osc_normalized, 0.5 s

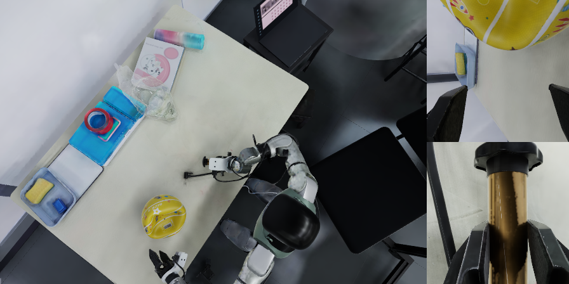R 308 -81 50, 58 11 -81, 51 -82 25, 26. L 289 339 110, 89 -20 -41, -43 -9 -90, 61. Camera 194 104 1284, 14 -20 -97, -82 -58 0

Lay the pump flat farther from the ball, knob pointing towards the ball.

[0.002, -0.334, 0.032, 0.002, 0.006, 0.544, 1.00, 0.000, 0.000, 0.000, 0.000, 0.000, 0.000, -0.49]
